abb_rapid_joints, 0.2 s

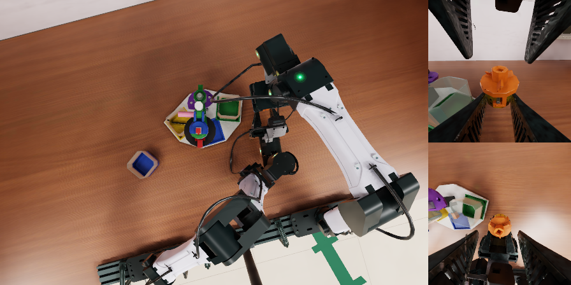R joints 13 110 95 -70 -3 16, 372 -153 141, 9 6 -99, -6 -100 -7, 65. L joints -63 141 68 68 -57 -4, 362 -151 75, 99 -10 -3, -10 -99 0, 36. Camera 263 22 888, 4 -1 -100, -26 -97 0
T_ROB_R: MoveAbsJ [12.9,109.9,95.2,-70.0,-3.1,16.5], vmax, fine, tool0;
T_ROB_R: g_MoveTo 64.7;
T_ROB_L: MoveAbsJ [-63.0,141.4,68.5,67.7,-57.2,-3.8], vmax, fine, tool0;
T_ROB_L: g_MoveTo 35.7;

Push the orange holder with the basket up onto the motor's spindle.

T_ROB_R: MoveAbsJ [10.6,100.9,81.0,-56.0,-13.8,7.1], vmax, fine, tool0;
T_ROB_R: g_MoveTo 76.2;
T_ROB_L: MoveAbsJ [-64.4,139.1,66.9,66.5,-60.2,-6.0], vmax, fine, tool0;
T_ROB_L: g_MoveTo 25.0;
